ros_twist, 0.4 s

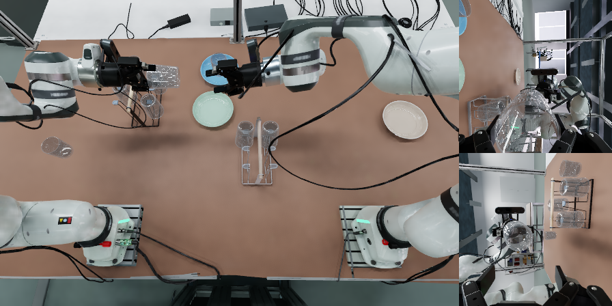R 443 108 337, -3 98 -19, -1 -19 -98, 88. L 464 282 348, 4 -99 -13, -2 -13 99, 79. Camera -10 29 936, 32 2 -95, 0 -100 -2

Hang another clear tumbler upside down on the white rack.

right_twist: {linear: {x: 0.002, y: 0.035, z: 0.001}, angular: {x: 0.15, y: 0.00, z: -0.03}}
right_gripper: {position: 0.089}
left_twist: {linear: {x: -0.002, y: -0.045, z: 0.002}, angular: {x: -0.16, y: 0.00, z: -0.06}}
left_gripper: {position: 0.039}
